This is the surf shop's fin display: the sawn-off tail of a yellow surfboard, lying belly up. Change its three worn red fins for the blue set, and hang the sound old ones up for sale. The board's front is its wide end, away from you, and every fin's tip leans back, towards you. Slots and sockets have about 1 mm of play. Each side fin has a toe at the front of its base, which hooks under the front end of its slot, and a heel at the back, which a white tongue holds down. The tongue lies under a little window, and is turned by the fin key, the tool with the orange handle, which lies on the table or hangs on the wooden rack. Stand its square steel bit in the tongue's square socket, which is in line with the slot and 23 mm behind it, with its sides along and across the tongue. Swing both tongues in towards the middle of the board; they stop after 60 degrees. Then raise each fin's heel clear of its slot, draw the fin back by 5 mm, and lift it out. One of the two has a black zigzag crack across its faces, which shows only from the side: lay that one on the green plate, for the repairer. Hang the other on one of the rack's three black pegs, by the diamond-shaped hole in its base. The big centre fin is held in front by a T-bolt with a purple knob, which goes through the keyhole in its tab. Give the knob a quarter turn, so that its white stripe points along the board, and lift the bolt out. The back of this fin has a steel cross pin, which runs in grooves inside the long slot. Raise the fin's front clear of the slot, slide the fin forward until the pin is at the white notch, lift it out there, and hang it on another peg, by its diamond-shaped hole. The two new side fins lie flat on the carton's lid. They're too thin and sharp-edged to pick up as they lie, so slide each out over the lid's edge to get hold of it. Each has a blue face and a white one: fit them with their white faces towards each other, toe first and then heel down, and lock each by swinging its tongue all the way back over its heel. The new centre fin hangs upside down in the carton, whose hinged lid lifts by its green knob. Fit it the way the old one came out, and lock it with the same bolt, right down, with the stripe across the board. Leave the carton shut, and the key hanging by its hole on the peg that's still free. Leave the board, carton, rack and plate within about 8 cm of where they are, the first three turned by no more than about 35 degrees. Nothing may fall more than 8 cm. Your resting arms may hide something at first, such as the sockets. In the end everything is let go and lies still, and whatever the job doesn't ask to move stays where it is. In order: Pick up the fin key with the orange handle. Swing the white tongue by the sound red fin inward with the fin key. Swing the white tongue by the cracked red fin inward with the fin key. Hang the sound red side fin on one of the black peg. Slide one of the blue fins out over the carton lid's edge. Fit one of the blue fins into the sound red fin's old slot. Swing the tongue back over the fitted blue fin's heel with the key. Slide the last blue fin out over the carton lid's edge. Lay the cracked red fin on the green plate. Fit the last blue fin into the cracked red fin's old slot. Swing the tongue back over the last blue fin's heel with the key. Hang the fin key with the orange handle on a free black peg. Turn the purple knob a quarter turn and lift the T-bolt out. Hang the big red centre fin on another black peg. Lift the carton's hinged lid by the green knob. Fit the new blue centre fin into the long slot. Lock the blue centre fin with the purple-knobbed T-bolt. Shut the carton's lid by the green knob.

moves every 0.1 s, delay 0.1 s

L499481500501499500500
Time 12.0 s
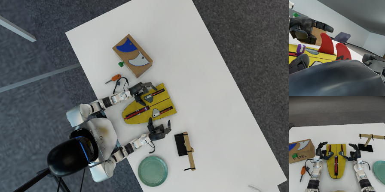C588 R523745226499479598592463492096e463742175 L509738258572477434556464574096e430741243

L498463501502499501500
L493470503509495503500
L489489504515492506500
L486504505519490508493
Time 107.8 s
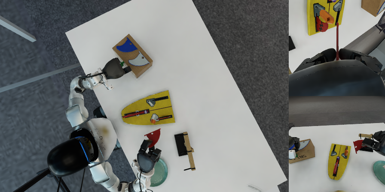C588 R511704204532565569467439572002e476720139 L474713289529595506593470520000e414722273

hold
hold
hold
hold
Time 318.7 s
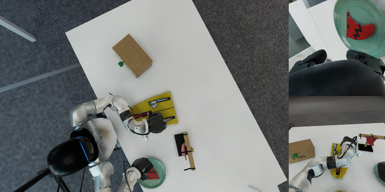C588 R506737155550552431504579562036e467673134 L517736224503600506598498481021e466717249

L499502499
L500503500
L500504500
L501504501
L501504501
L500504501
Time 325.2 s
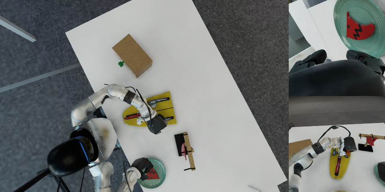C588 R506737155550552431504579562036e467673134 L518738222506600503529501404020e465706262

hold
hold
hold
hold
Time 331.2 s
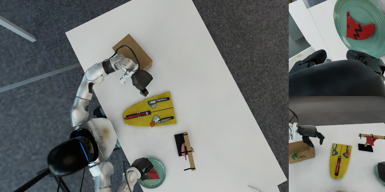C588 R506737155550552431504579562037e467673134 L493714269474591468562490422038e444695280

L493492515497497502500
L495492513498497501500
L497493510
L497493509498498500500
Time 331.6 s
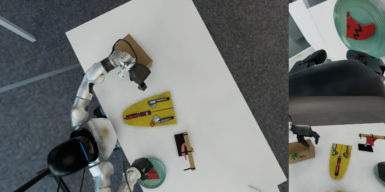C588 R506737155550552431504579562037e467673134 L490713274472589464565490425038e445695280

L498494508
L498493508498498500500
L498494508
L498494505
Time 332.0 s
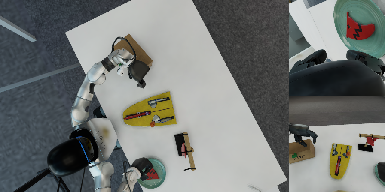C588 R506737155550552431504579562037e467673134 L489712277471588462566489426038e446695279

L500496502
L500496501
L501496501
L501497501
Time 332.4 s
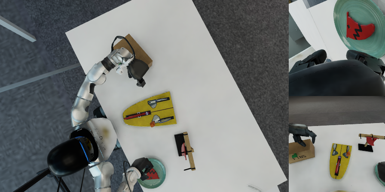C588 R506737155550552431504579562037e467673134 L489712278471588461566489426038e446695279

L501497501
L501496500
L501497500
L501497500
L501497500
L500497501
L500497501
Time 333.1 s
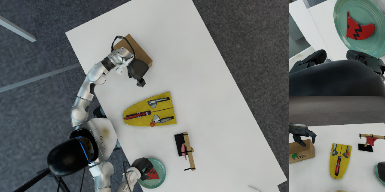C588 R506737155550552431504579562037e467673134 L489712278472588461566489426038e446695279

L500497501
L500497501
R502486506502500502500 L501497501
R504471513505500503500 L501497501
R508475526510500506500 L500497501
R508492534513500510500 L500497500
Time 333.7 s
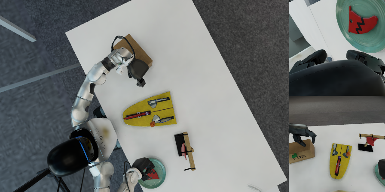C588 R508731159550555433503576565037e465673134 L489712278472588461566489426038e446695279

R507503532512500511500 L501497500
R512499533513500507500 L500498501
R514497536514500507500 L500498502
R514497534513500506500 L500498502
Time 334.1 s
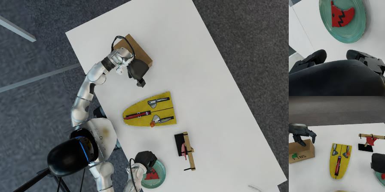C588 R510732171543570443493565575037e473680133 L489711278472588461566488426038e446694279

R514497534513501506496 L500498501
R515497535514501507500 L501497500
R514496535514501507500 L501497500
R514496534514501506500 L500498501
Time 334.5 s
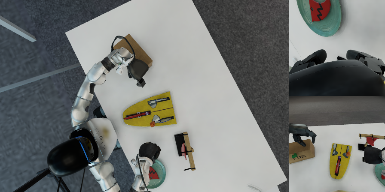C588 R514733183535582455486552584037e483689137 L489711278472588461566488426038e446694279

R515496537515500506500 L500498501
R514496535514500506500 L500498501
R514496536514500507500 L500498501
R514496537515500507500 L500498502
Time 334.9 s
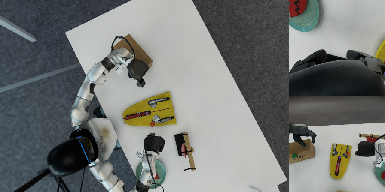C588 R518734195527591469482537591037e491696143 L489711278472588461566488426038e446694279

R513495536515500507500 L500498502
R515494536515500507500 L500498502
R514494537515500506500 L501498500
R513494536515499506500 L501497500
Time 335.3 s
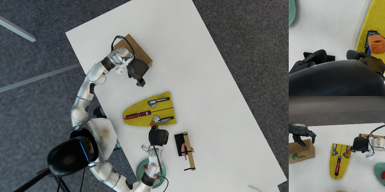C588 R522735207517597483479520596037e496700150 L489711278472588461567489426038e446694279

R510492523510500503500 L501497500
R509491520509500502500 L501498500
R508490520509499501500 L501498501
R507490523509499501500 L501498501
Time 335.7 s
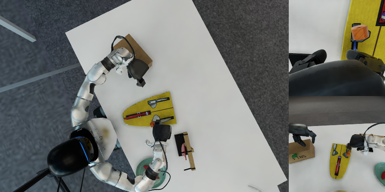C588 R524736215510599493479509597037e499703156 L489711278472588461566489426038e446694279

R507490519508499500500 L500498501
R507490516507499500500 L500497500
R506490514506499500500 L501496500
R505489514505499499500 L500497501
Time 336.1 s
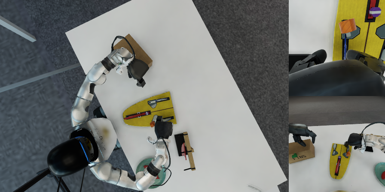C588 R526737219506600499479502598037e500704160 L489711278472588461566488426038e446695279

R505489514506499499500 L500498501
R505489514506499499500 L500498501
R504489512505499499500 L500498501
R503488509504498498500 L500498502
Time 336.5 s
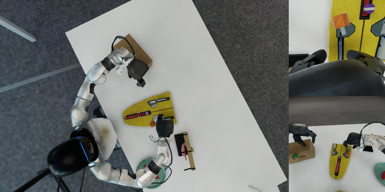C588 R527737222504600503480498598037e500705162 L489711278472588461566488426038e446695279

R502488507503498498500 L500498502
R502488507503498497500 L500498502
R501488507503499497500 L501498500
R501487507503499497500 L501498500
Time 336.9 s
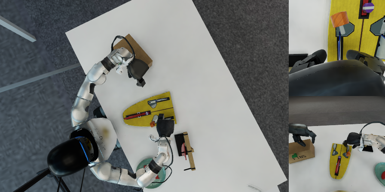C588 R528737222504600503480498598037e501705163 L489711278472588461567489426038e446695279

R501487507503499498500 L501497500
R501488506503498498500 L500498501
R501488506503498498500 L500498501
R501487507503498498500 L500498501
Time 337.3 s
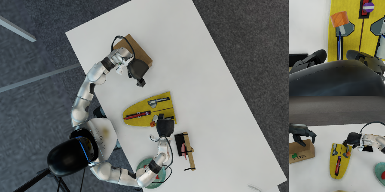C588 R527737222504600503480498598037e501705163 L489711278472588461566488426038e446695279

R501487507503499497500 L501498500
R501487507503499498500 L501498500
R501488507503499498500 L501498500
R501488506503499498500 L500498501
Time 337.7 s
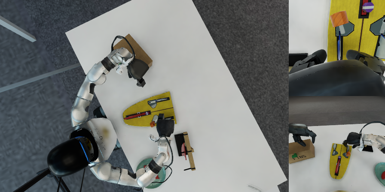C588 R528737223504600503480498598037e501705163 L489711278472588461566488426038e446694279

R501488507503499498500 L500498501
R500488507503498498500
R501491508504498497500
R501493510505498497500
R502494510505498497500
R502497509504499498500
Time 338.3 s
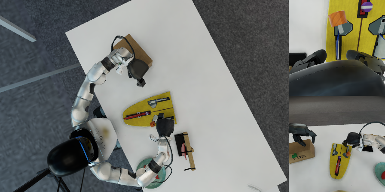C588 R528737224505600505478496598037e501705163 L489711278472588461566488426038e446694279

R502499509504499498500
R502499509504499498500
R502497507503499498500
R501495505503499498500
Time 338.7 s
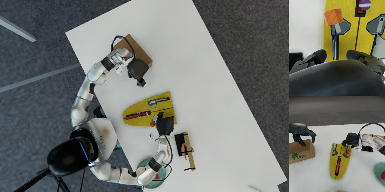C588 R528739225506600507478494597037e501706164 L489711278472588461567488426038e446694279

R501494505
R500493505
R500492505
R500492505
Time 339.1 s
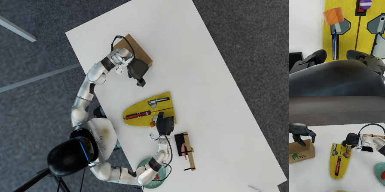C588 R528739225507599508478494597036e501706164 L489711278472588461567488426038e446694279

R500492505
R500492505
R500492505
R500493504
R500493504
R500494503
R501495503
R501495503
R501495503
R501495502
R501495502
R501495502
R501495502
R501495502
R501495502
R501495502
R501496502
R501497501
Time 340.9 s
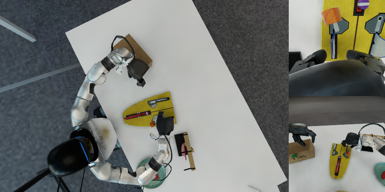C588 R528738226507599509477493597036e501706164 L489711278472588461567488426038e446694279

R500498501
R500498501
R500498501
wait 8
R500503499499500501500
R500507498
R500510498
